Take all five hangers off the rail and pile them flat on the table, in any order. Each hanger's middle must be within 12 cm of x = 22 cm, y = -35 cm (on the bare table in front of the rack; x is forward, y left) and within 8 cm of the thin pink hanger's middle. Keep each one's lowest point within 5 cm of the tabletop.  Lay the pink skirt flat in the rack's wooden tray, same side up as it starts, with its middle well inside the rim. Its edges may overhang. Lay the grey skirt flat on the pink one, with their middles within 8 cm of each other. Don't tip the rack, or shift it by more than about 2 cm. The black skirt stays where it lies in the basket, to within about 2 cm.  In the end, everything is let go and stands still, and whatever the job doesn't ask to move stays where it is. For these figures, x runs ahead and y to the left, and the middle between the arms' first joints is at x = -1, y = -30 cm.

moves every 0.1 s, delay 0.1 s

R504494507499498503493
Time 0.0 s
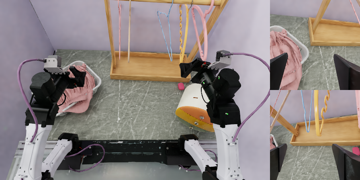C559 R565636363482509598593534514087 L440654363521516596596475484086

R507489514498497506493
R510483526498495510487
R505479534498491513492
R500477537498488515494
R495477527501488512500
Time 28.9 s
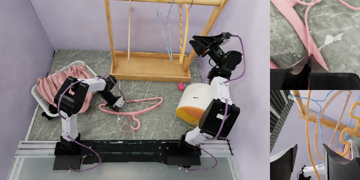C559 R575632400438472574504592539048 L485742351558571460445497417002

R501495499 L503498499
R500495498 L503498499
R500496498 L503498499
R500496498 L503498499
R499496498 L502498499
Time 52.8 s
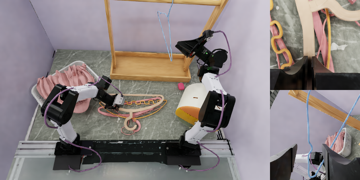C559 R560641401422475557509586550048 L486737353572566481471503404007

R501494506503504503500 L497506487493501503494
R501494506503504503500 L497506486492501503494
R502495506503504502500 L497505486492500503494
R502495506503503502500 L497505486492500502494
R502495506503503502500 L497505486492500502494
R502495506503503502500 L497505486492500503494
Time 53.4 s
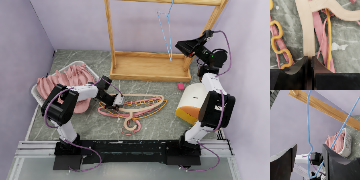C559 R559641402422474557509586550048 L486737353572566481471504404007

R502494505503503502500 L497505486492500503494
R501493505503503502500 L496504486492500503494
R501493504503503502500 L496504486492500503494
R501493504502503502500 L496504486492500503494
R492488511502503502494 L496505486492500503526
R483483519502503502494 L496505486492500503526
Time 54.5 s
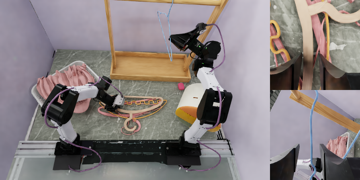C559 R550636408422473556508585552040 L486737352571567479471501404032

R495493515500505502460 L471462502498492502500
R501494509501505501474 L466456507501490502500
R503494507501504501500 L461461507502486504500
R503494506501504501500 L457470505501483506500
R503494506501504501500 L464481501499485506500
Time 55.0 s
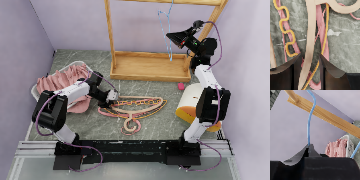C559 R547636411422473557508585552003 L476726355572568489482503402032

R503494506501504501498 L462485499498483506505
R503494505500504502498 L460488497497482506505
R503494505500503502498 L461489495496482506500
R503487503500503502498 L458485497497481506507
R503481501500503502498 L458484496497481506507
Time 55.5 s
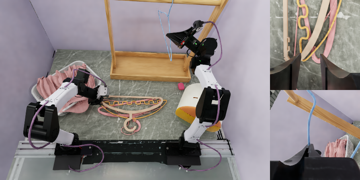C559 R547636411422473557509585552003 L462719359569572507501509400037

R503477500500503502498 L460485496496482506505
R504472496500503502498 L458482497497480506507
R504468491500504502498 L459480498498480506507
R505468489500504502498 L461478500499481505506
R506467480501504502498 L459476503500481505506
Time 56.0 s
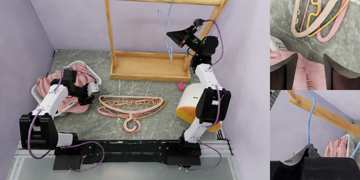C559 R547634411422474557508586550003 L447714360561576523522511403049

R507465472503504502498 L458477503500481505505
R507466468505504502498 L461480502500482505500
R507473461505503502498 L460481502500481505500
R507480462503503501498 L463482502500482504500
R508487466502502501498 L464483503500483504500
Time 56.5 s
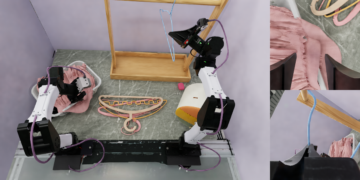C559 R547627402423474558509586551003 L432709363550578537541516410054

R506488473 L473486502500487503500
R504490477 L479492501499490502500
R503493481 L483498501499491501500
R503493482 L483500502499491501500
R503492483 L485501503499492501500
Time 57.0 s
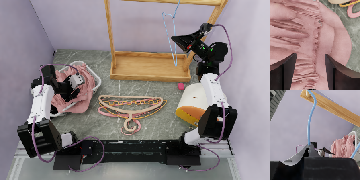C559 R549627395424474559509586550003 L423706365542579544551519416054

R502489483504501501498 L487503504499493501500
R502489485504501500498 L489504503499494500500
R502488487504501500498 L491506502499495500500
R502488489505501500498 L492508501498495499500
R502489491504501500498 L494511500498496499500
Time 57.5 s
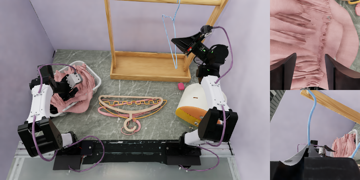C559 R549627392424474559509587549003 L420707366539579547554522419054

R502490491504500500498 L495510499498496499500
R502489491504500500498 L496507499498497499500
R502489491504500500498 L497504499498497499500
R502489491504501500498 L497502499498497499500
R502489492504501500498 L497502498498497499500
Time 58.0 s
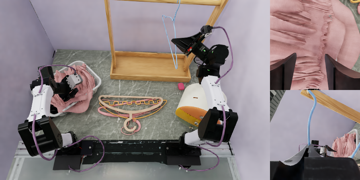C559 R549627392424474559508587549003 L419709367539579547555522419054

R502489492505501500498 L497502498498497499500
R501489492505501500498 L497502498498497499500
R502489492504501500498 L497502498498497499500
R502489492504501500498 L497502498498497499500
R502489492504501500498 L498502498498497499500
R501489492504501500498 L499502498498498499500
R502489492504501500498 L500502499
R501490492504501500498
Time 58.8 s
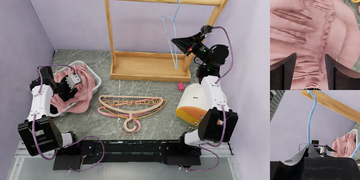C559 R549627392424474559508587549003 L419709367538579548557521420054

R502491494504501500498
R501492494503501500498
R501492495503501500498
R502492495503501500498
R502492495503501500498
R502492495503501500498
R501492495503501500498
R501492495503501500498
R501493495503501500498
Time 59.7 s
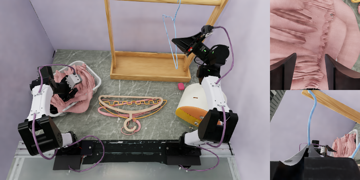C559 R549626391424474559509586550003 L419710367538579547557520420054

R501493496503501501498
R501494496
R501494497
R502495497
R502495497
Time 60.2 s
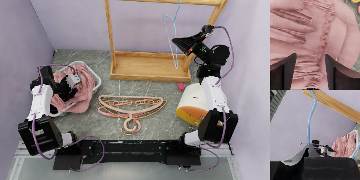C559 R549626391424473559508586551003 L419710367538579547557520420054

R501495497
R501495498
R501495497
R502495497
R502495498
R501495498
R501495497
R501495497
R500503489502500499498 L499508499
R498510480503500498498 L497516499
R492520473506498493498 L497520500
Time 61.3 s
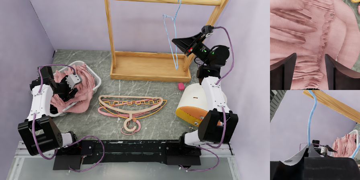C559 R549627390424473559508586550003 L419710366538580547557519420054

R486525470510495487498 L496518504
R486521476512495486498 L496510508503501501500
R483526481513494483498 L496509510504501502500
R478532483513492480498 L496511509504501502500
R474538484514490478498 L495510510509501505500
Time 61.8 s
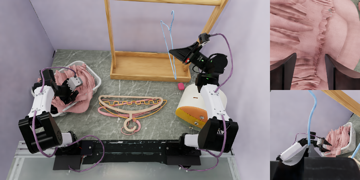C559 R546635381418478554516580557003 L418717365539581545558516420054

R474542483514489477498 L493507511513501509500
R475546483515488478498 L493501512518500512500
R476549483515488478498 L493495512521500514500
R477550482516487479498 L494493512522500515490
R479550482516486479498 L496494511521501515490
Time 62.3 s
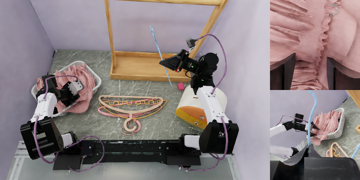C559 R536648376409493540526565572003 L417721366531578555557531424053

R485539486512489485498 L497495510516501511492
R486539485512489485498 L497494510516500511492
R486541483513488486498 L498497508516500512492
R487534485511489488498 L499496508515500510494
R486538483511487488498 L499497506511500507493
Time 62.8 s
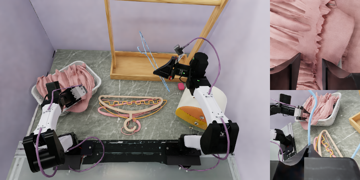C559 R530662372404506529528548583003 L416722367522570568552551431036

R487542483512485487498 L500501504506500504494
R489535485509487489498 L500502504504500503495
R488540484510485489498 L500501503503500502470
R488540484511484488498 L501501501502501502470
R489530487510487491498 L501500501502500501478
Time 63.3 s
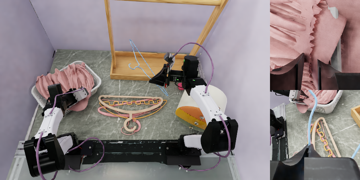C559 R526675367403517518523534591003 L417722367519567571550556434023

R489533486511485490498 L501500501502500501479
R491534487513485489498 L501499501502500501479
R491540486515482487498 L501492501503500502479
R491544485515480486498 L501485501504500503490
R494543486515479486498 L501477501504500502490
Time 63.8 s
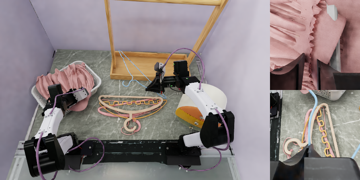C559 R522689362405530504510519598003 L417722367519568571549556433021

R496542486516479486498 L500470502504500502490
R499539486515479487498 L498456506507500504490
R500536486514479487498 L496444510511500507490
R501525490511483491498 L495446513513500507490
R502524491510482491498 L494443516515500508490
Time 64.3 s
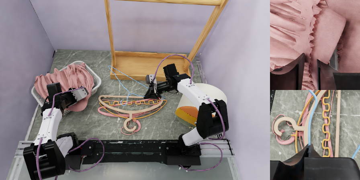C559 R521705358412547489489503599003 L417716365518569570549555433021

R504525491510481490498 L493444517514500507490
R505529491510479489498 L495438517512501506490
R507532489510477487498 L496430518512501506490
R506523490507482491498 L497441516511501505490
R507526491507482491498 L503455514509501505490
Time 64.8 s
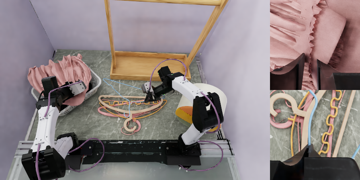C559 R523716356423560479468493594003 L416701368515565574548561437021

R508531491507481491498 L509469511507501504490
R508541491506482491498 L514476509506501503490
R507548490504484491498 L514473511508500503490
R506541489501489494498 L509472512510499503490
R503532492500492497498 L510476511509498501490
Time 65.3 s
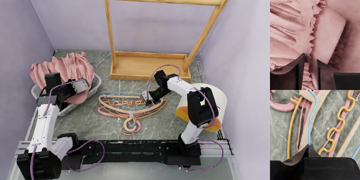C559 R526728355435571472450489586003 L421699368517567572544560433021

R500523495500495499498 L513480510509498500490
R499515495499496500498 L510480510509498500490
R499511493498497500498 L510484508508498500490
R499507491497498500498 L507487507508497499490
R499506490496498500498 L507490506508498499490
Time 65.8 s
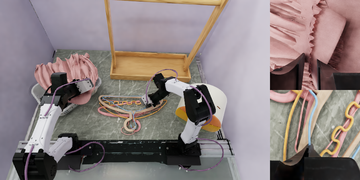C559 R527734356438573472446486583003 L426699367517569571545558432021

R499505489495498500498 L507492506508498499490
R499504489495498500498 L505490507508498500490
R499504490495499500498 L504488509509499500490
R499504489495499500498 L503487510509499499490
R499504489495499500498 L503488510509499499490
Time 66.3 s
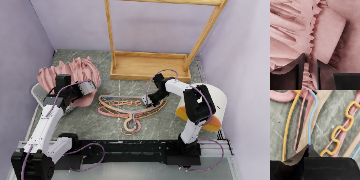C559 R527735356438573473446485583003 L429703365518571568547555431021

R499504489494499500498 L504487510509499499490
R499503489494499500498 L504485512510500500490
R499503489494499500498 L502483513511500500490
R499503489494499500498 L500481513511500500490
R499503489494499500498 L500481514511500500490
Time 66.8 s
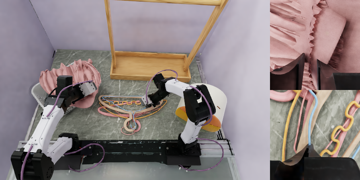C559 R527735356438573473446485583003 L430705364518573566548553429021

R499503489494499500498 L500480514512500500490
R499503489494499500498 L501480514512500500490
R499501490495499500498 L501480514512500500490
R498500492497499501498 L500479514512500500490
R498498495 L500479515512500501490
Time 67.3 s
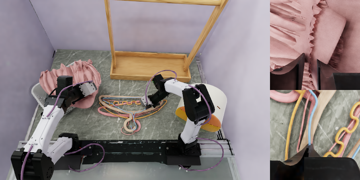C559 R527736354439573470446489583003 L430706364518573566548552429021

R498498497 L500479515512500501490
R498498497 L500479515512500501490
R498498497 L500479515512500501490
R498498497 L500479515512500501490
R498498497 L500480514511500500490
R498498497 L501483512509500500490
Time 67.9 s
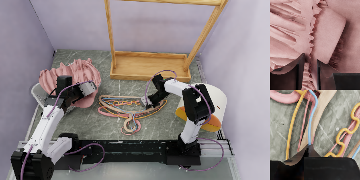C559 R527736354439573470445489583003 L430704365518571568548555431021

R498498497 L501487509507500500490
R499498497 L500491507505500500490
R499498498 L500491507504500500490
L500492506504500500490
L500492506504500500490
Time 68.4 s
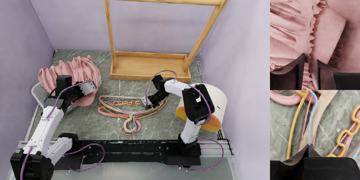C559 R527736353439572469445489583003 L430702366518568571548557433021

L500492506504500500490
L500492506504500500490
L500492506504500500490
L500493506504500500490
L500494505503500500490
L500495503
L500497502
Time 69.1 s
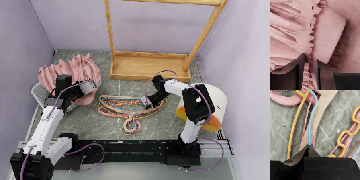C559 R527736353438572469445489583003 L430701367518566573548559435021

L500497501
L500497501
L500497501
L500497501
L500497501
L500497501
L500497501
L500497501
L500497501
R500499501500500500530 L500498501
R500499501500500500530 L500498501
R500500501500500500526 L500498501
L500498501
